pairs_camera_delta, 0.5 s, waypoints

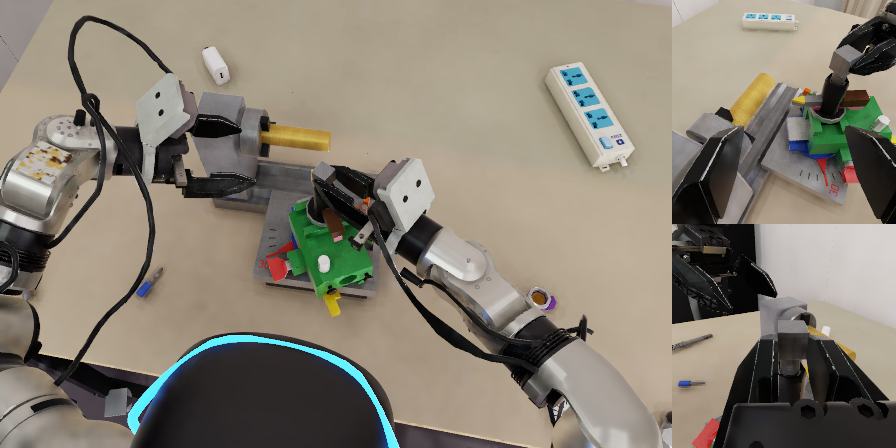R -7 -48 597, -79 -55 28, 61 -70 36, 19. L -107 -75 605, 87 -3 50, 29 84 -46, 70. Camera 710, 0 -46 -89

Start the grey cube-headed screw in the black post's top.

R: position x=-5 y=+3 z=-2 rotation rx=+1.1 ry=+16.9 rz=+30.7 grip=-19 | L: position x=+0 y=+0 z=+0 rotation rx=+0.0 ry=+0.1 rz=+0.0 grip=+1
